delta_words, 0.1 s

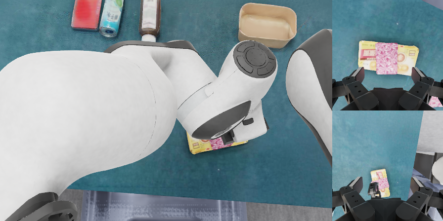R 273 569 222, 2 100 -4, 2 -4 -100, 85. L 135 765 244, 0 100 0, -95 0 -31, 85. Camera 870, 0 94 34, 100 0 0

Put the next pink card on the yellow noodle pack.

R right 0 L right 3 down 2 away 1 tipaway 0 open 1
